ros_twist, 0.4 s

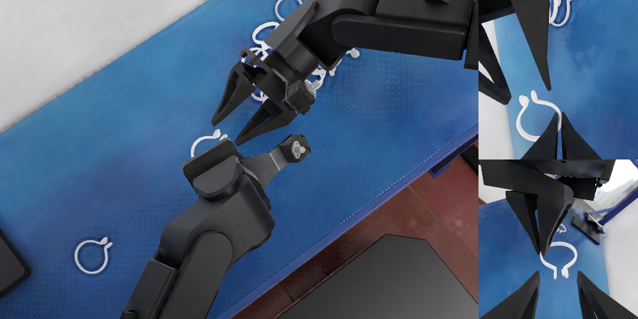R 539 1 102, -13 94 -30, 79 28 55, 40. L 508 42 90, 49 -18 -85, -87 2 -50, 3. Base. Camera 328 142 885, 21 -15 -97, -59 -80 0

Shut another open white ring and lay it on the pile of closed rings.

right_twist: {linear: {x: 0.000, y: 0.017, z: -0.002}, angular: {x: 0.00, y: -0.01, z: 0.00}}
right_gripper: {position: 0.040}
left_twist: {linear: {x: 0.000, y: 0.000, z: 0.000}, angular: {x: 0.00, y: 0.00, z: 0.00}}
left_gripper: {position: 0.000}
cmd_vel: {linear: {x: 0.000, y: 0.000}, angular: {z: 0.000}}
